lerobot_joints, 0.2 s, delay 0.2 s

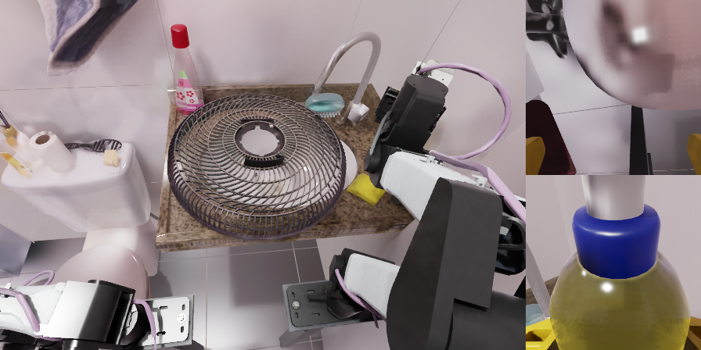R joints -23 65 26 29 16 2, 320 -375 212, 77 -62 -16, -63 -78 0, 53. L joints 81 167 52 29 -7 3, 18 438 -307, -11 10 -99, 97 -19 -12, 94. Camera -87 0 553, 58 -11 -81, -11 -99 6
{"right_j1.pos": -23.2, "right_j2.pos": 64.5, "right_j3.pos": 26.2, "right_j4.pos": 29.0, "right_j5.pos": 15.6, "right_j6.pos": 2.5, "right_grip.pos": 56, "left_j1.pos": 81.4, "left_j2.pos": 166.8, "left_j3.pos": 52.0, "left_j4.pos": 29.5, "left_j5.pos": -6.9, "left_j6.pos": 2.9, "left_grip.pos": 100}

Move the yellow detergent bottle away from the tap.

{"right_j1.pos": -24.9, "right_j2.pos": 61.6, "right_j3.pos": 21.6, "right_j4.pos": 25.2, "right_j5.pos": 17.4, "right_j6.pos": 4.1, "right_grip.pos": 14, "left_j1.pos": 72.9, "left_j2.pos": 154.3, "left_j3.pos": 44.5, "left_j4.pos": 29.4, "left_j5.pos": -3.8, "left_j6.pos": -1.1, "left_grip.pos": 100}
